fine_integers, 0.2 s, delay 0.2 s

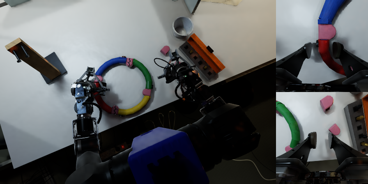R 255 -228 72, 47 -4 -88, -10 -99 -1, 34. L 333 130 21, 22 -13 -97, -52 -86 0, 62. Camera 93 12 919, 14 -6 -99, -41 -91 0
25542,-22804,7171,30266,-1572,7534,3445,33302,12992,2136,29388,-8180,3872,6179

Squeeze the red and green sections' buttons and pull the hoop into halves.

25544,-22814,7175,30266,-1563,7534,3342,33424,12713,1954,29351,-8299,3992,6163
